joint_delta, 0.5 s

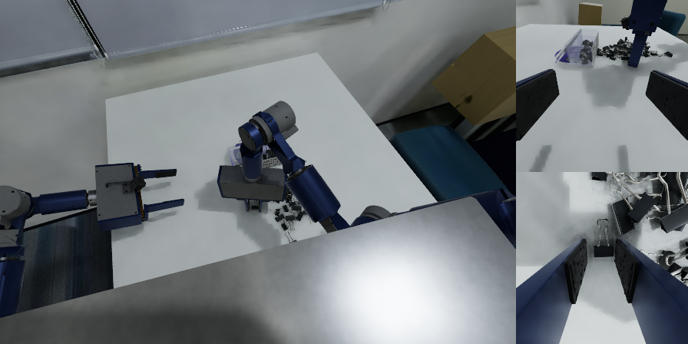R joints -74 111 64 -92 -13 116 44, 392 -72 15, 1 -1 -100, -32 -95 1, 27. L joints -94 -86 98 -103 -70 81 69, 464 124 85, 11 -93 -35, -99 -12 0, 86. Torso joints 495. Base. Head -14 58. Camera 117 -14 655, 51 -13 -85, -24 -97 0

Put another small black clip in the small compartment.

R499499500501501498500479 B500500500 E500499
